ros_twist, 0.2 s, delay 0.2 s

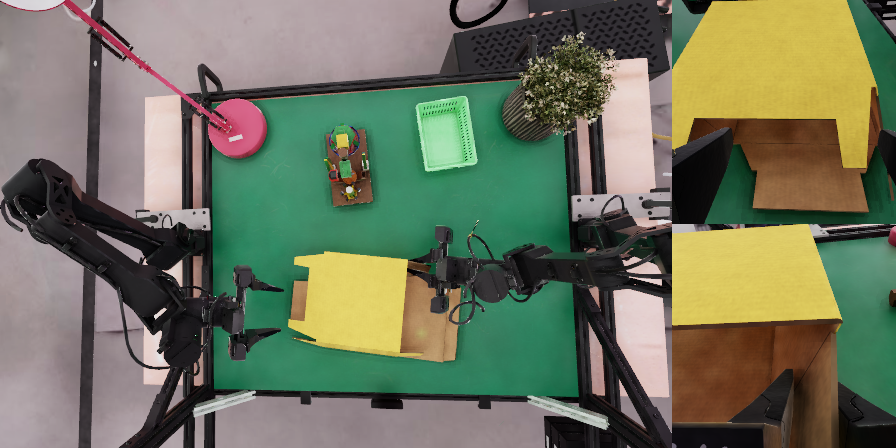R -62 -57 64, 8 94 -34, 99 -10 -6, 9. L -142 217 139, -7 -86 -50, -99 10 -3, 77. Camera 0 1 854, 4 12 -99, -2 -99 -12

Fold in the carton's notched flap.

right_twist: {linear: {x: -0.007, y: -0.001, z: 0.007}, angular: {x: -0.02, y: -0.05, z: 0.00}}
right_gripper: {position: 0.000}
left_twist: {linear: {x: 0.000, y: 0.000, z: 0.000}, angular: {x: 0.00, y: 0.00, z: 0.00}}
left_gripper: {position: 0.079}
